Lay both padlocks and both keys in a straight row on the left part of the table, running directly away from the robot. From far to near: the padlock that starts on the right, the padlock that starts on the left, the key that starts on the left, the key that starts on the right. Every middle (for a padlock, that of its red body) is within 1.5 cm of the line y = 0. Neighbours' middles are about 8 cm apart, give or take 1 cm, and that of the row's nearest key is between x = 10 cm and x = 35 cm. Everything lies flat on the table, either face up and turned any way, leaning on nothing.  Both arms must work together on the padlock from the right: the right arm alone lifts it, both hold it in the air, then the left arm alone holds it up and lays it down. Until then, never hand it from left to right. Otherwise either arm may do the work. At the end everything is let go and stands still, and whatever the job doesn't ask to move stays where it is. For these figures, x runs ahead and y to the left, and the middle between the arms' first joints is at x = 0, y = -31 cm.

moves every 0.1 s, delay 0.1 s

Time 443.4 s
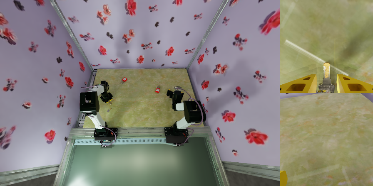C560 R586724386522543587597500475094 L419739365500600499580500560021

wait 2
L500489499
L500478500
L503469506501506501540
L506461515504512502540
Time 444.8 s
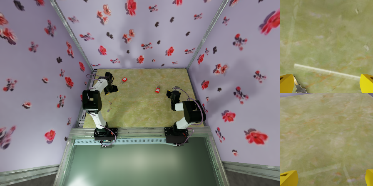C560 R580725386520545587598499478071 L430726383500599513597497526069

R465499493496508501500 L513500535506523504500
R468496494497510502500 L514500536506522503500
R470497493496511502500 L515501536506521503500
R470500490495511501500 L516501537507521502500
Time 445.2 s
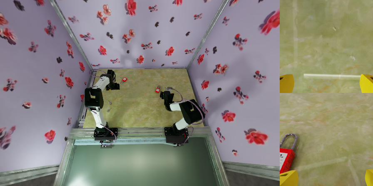C560 R566726384518549585598499480071 L433725390500599517600498508069

R483501492496510500500 L514502529506517501500
R484505491495510499500 L515502531506518500500
R481510489493510498500 L518501536507520500500
R477510490493509498500 L520500538508520499500
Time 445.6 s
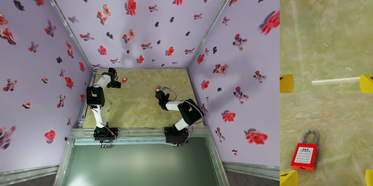C560 R553725382520552583597502476071 L435724398501598521600500492069

R474508490494508499500 L524500541508524498500
R480509490494509498500 L527500544509526497500
R486514497494509497500 L529500549509529496500
R492518504495508496500 L529502545508529496500
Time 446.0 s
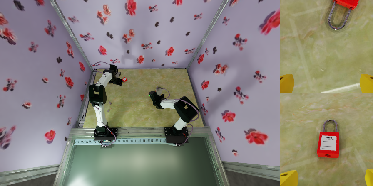C560 R541726381520556581596503474071 L440722409507596528597501474069

R502516505496507496500 L525504532506524496500
R507511501497506496500 L523508524504522497500
R508504499499505496500 L522510519502520497500
R507501499499504496500 L522511522502519497500
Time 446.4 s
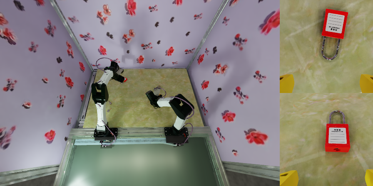C560 R538730382522559578596502471071 L444721420515593533590501456069

R507501499499504496500 L518512515501515497500
R507501499499504496500 L516516509500512497500
R507501499499504496500 L515517505499510498500
R506501499499503496500 L515518507499509498500
